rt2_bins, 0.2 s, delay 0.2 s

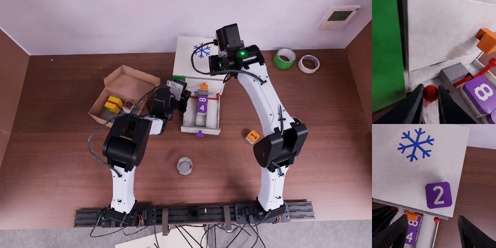R 518 -105 223, 54 6 -84, 11 -99 0, 59. L 498 17 56, 70 -62 -36, -58 -78 22, 17. Camera 29 34 894, 36 -1 -93, -2 -100 0

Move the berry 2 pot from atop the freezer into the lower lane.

0 132 126 126 127 127 132 92 128 128 128 128 128 128 255
